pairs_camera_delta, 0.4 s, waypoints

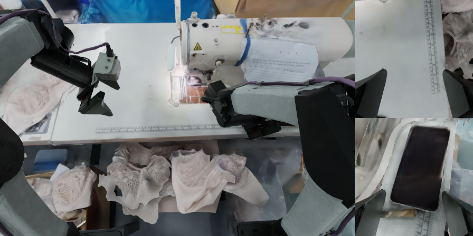R 273 -7 617, 87 -8 48, 23 94 -26, 87. L -183 -55 538, 69 36 63, -6 89 -45, 86. Camera 575, 2 -44 -90

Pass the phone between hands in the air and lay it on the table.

R: position x=+3 y=+7 z=+6 rotation rx=-7.4 ry=+0.5 rz=-0.1 | L: position x=+0 y=-1 z=+0 rotation rx=+0.1 ry=+0.0 rz=+0.0 grip=+1
